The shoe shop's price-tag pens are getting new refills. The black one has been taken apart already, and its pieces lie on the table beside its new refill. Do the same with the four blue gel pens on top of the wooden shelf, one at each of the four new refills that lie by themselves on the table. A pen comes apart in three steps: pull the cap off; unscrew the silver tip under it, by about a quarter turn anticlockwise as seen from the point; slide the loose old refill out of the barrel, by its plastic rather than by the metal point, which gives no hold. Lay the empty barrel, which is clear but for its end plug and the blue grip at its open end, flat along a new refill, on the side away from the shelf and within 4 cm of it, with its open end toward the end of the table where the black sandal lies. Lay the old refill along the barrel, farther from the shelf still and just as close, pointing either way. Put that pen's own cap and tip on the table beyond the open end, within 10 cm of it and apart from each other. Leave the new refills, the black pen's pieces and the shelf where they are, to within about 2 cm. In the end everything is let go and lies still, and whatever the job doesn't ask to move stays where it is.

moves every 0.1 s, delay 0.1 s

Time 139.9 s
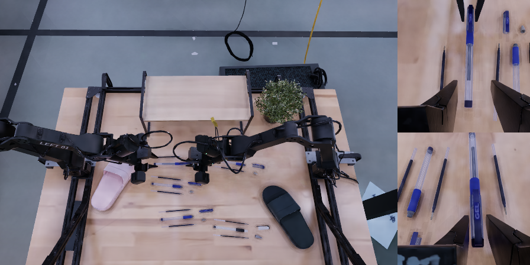C566 R488750329429570501500499600014 L461742328568573503504500400028

hold
hold
hold
hold
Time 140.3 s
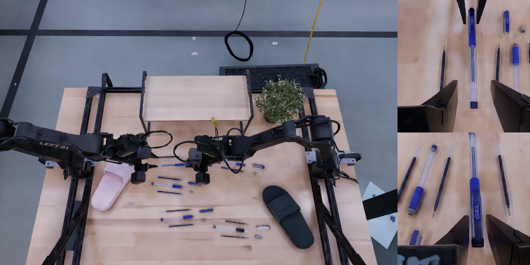C566 R488751329428570499497499600014 L461742328568573503504500400028

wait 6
L504504500
L509507500
L511508501
L511509501500500501500
L510510501
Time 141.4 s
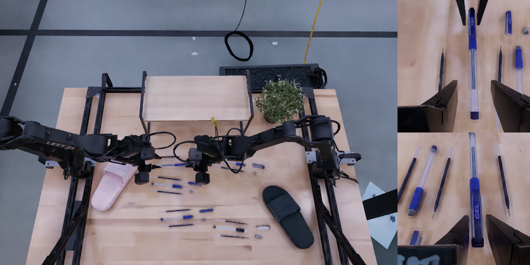C566 R488751329428570499497499600014 L464744329568573503504500400028

L509511501
L508511501
L506513500
L503509500
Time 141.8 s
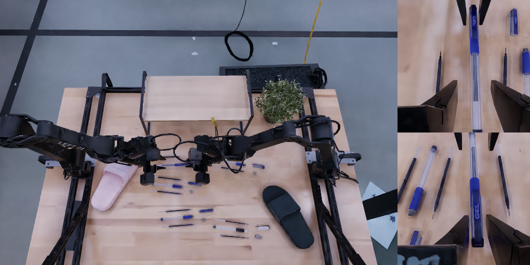C566 R488751329428570499497499600014 L468749329568573503504500400028

L501505500
L500502500
hold
L500500500500501500472
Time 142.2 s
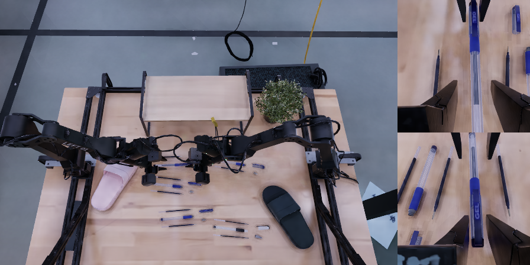C566 R488751329428570499498499600014 L468750329568573503504500400028

L499501500500501501472
L500500501500500500484
L500501500500500500492
L500501500500500500492
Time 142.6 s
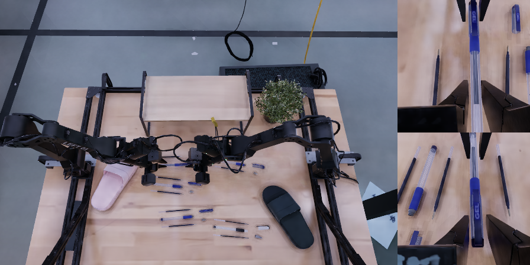C566 R488751329428570499498499600014 L468750329568574502503500400009

L500500500500500500492
R505500500 L495500500
R510500501 L490500499
R514502501 L487501500
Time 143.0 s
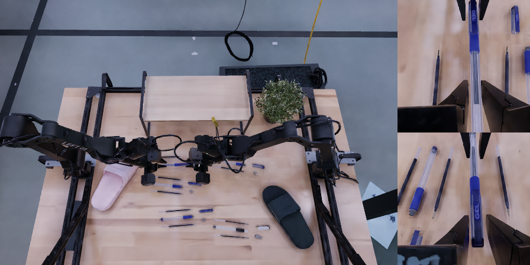C566 R489750329428569499498499600014 L467750329568573502503500400009

R514502501 L487501500
R511506502 L493499500
R509512504 L498500500
R506510503500499499490
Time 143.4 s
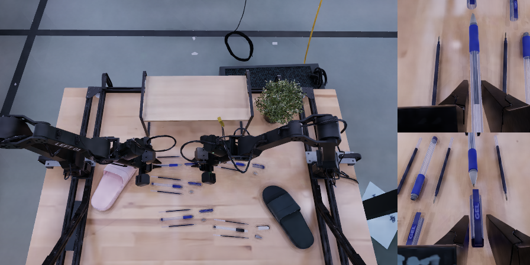C566 R493752330428569499498499600014 L463751328567574502503500400009

R505510505 L501499500
R505510508 L502499500
R505509507 L503498500
R503508508500499499490 L503499500
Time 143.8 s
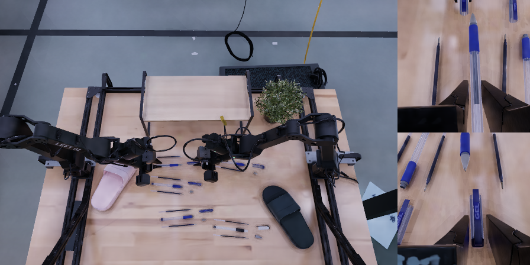C566 R495755332428570498497499600014 L464751328568574502503500400009

R504509510 L503499500
R503508509 L502499500
R502507504 L502498500
R501507501 L503499500500499499492
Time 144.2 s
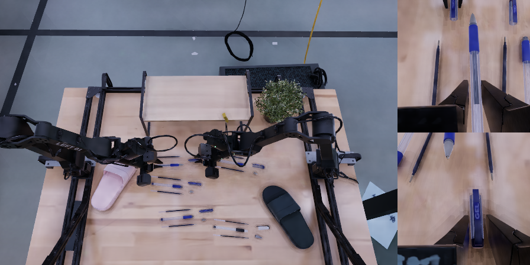C566 R496758335429570498497500600014 L464750328568574502503500400009

R501505500500500499514 L504498500
R501502499500500499511 L503499500
R501498500500500499509 L503499500506500500492
R500495500 L502499500512499500492
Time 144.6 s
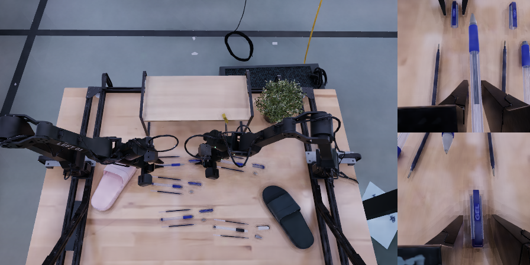C566 R497759335430571498496500600024 L466750328568573503504501400009

R498491498495500500500 L501499500514499500492
R498491497489500500500 L500499501512499500492
R498491497488500500500 L500500501509500501492
R497495495489500499500 L500500501508500501492
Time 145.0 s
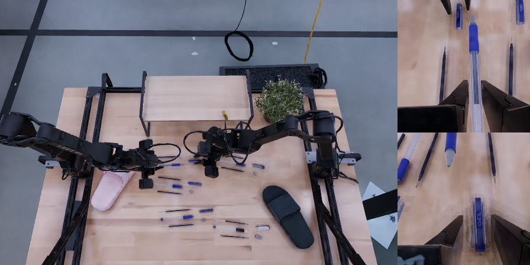C566 R496756335429571493496506600024 L466750328568572515505516401009

R494496494490499499500 L501500501508500500492
R494497494491499499500 L500500500508499500492
R496499495492500499500 L500499501507499500492
R496499495493500499500 L500499501506499500492
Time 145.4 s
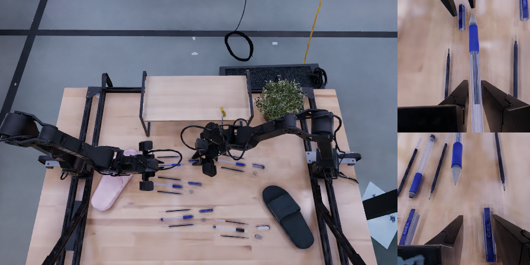C566 R494754332430569482496522598024 L466750328567570524504528404009

R496499496493500500500 L500500501505500500492
R496499497493500500500 L501499499505500500492
R497500496494500499500 L501500500505500500492
R497500496495500499500 L501500500504500500492
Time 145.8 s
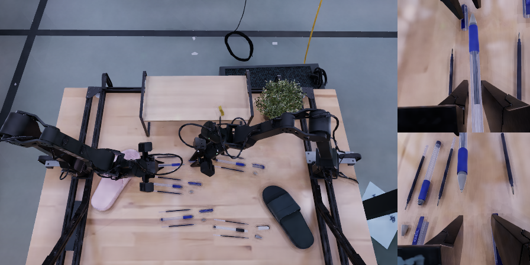C566 R492753331430567476497531595024 L466750328567568529505535407009

R497500497495500500500 L500500500504500500492
R498500498496499500500 L500500500503500501492
R498499498496499500500 L500500500503500501492
R498499499496500499500 L501499500503500500492
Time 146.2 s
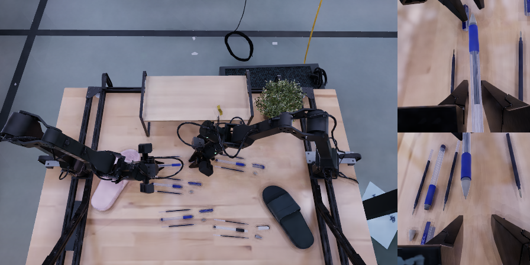C566 R491753330430565471496537593024 L466750328567567532505540408009

R498499498496500499500 L500500500504500500492
R497498498495500500500 L500500500504500500492
R498498498495500500500 L500500500504500500492
R497497498495500499500 L500500500504500500492
